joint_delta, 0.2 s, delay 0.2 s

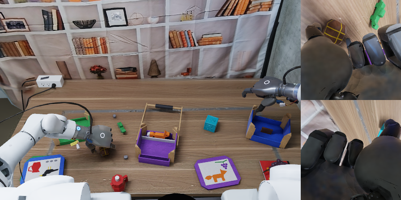R joints -20 -76 -37 -69 -44 52 -3, 594 -417 203, 31 -5 -95, -87 -42 -26, 71, tips -70 -123 233, -69 -209 232, -28 -136 138, -7 -141 132, 7 -152 120. L joints 22 61 47 -88 106 -48 37, 513 247 31, 47 15 -87, 31 -95 1, 64, tips -74 130 222, -74 207 222, -32 148 126, -15 158 120, 5 162 111. Camera -182 47 963, 73 -2 -68, -4 -100 -1

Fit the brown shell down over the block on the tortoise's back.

R500500500500500500500501t500500500i500501500 L503489508517513512508499t500501500i500499500
